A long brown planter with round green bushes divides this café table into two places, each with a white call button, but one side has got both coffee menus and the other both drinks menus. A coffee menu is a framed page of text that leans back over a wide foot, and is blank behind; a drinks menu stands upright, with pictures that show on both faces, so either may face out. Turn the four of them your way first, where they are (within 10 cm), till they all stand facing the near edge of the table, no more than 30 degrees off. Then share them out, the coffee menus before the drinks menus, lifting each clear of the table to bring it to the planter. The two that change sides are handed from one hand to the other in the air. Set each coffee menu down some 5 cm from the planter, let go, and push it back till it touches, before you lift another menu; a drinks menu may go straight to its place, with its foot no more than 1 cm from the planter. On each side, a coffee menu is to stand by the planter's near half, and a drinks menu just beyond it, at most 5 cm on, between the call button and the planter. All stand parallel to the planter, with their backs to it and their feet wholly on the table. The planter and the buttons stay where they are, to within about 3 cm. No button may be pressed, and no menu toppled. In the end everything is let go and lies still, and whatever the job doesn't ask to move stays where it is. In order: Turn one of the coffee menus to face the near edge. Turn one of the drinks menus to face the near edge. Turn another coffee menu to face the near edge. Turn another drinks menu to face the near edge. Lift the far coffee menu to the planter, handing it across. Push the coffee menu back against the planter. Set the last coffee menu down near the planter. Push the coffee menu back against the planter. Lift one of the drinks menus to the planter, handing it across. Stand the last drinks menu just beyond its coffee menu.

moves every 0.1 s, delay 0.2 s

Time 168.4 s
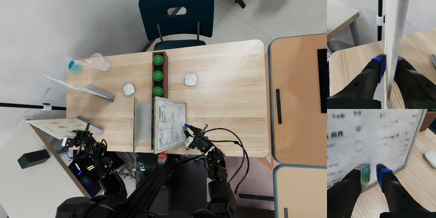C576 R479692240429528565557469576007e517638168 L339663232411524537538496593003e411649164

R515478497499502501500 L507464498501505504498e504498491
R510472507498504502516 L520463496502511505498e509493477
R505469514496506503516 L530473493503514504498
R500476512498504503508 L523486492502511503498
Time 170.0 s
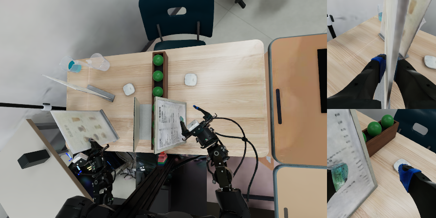C576 R486660258444532576578491561065e525631166 L373653226447524581582492557003e408628132

R495476516499504503500 L525488508502513501498
R497475519496507503500 L529485513503516503498
R496475517499505503500 L525485512504514503498
R495477515499504503500 L523485516503513502498e481504507
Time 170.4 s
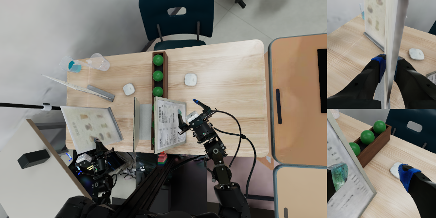C576 R485651265450534580584498554065e525631171 L382652228462524589591493541003e401624130

R496477516497506503500 L524483522502514503498e478510513
R495474516499505503500 L525478524504514503498
R495477514499505503500 L523475527505512503498
R495478515497505504500 L521475530505512504498
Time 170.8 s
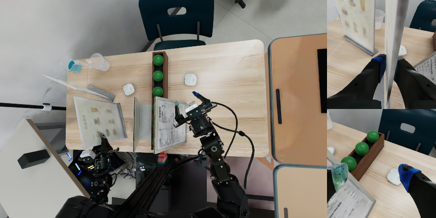C576 R485642271456535582588502547065e524633178 L391650234478526594597495524003e395626133

R494475516498505504500 L522472534506512504498
R496483510500503502500 L514476523506508503498
R496484509499503502500 L512476523506507503498
R496481511496505503500 L514478528504508503498
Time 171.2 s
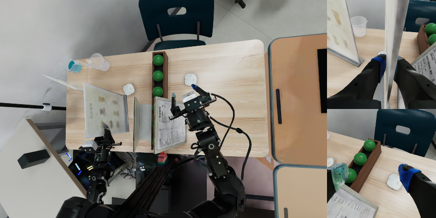C576 R484633277461537584592507540065e522633186 L399646245492526596600498509003e389634142

R496473515498506503500 L516472535506509504498
R496484510499503502500 L510476524506506503498
R496484509498503502500 L508477524505505503498
R498483512496505502500 L510479529503506504498
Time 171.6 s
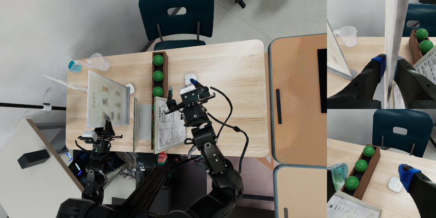C576 R483626281465539585594511533065e520632193 L404641255500525597600501500003e386640154

R497473515498506503500 L512473535505507504498
R498485510498504502500 L508476524506504503498
R497485509498503502500 L508478523506504503498
R497482511496505502500 L512479528504505504498
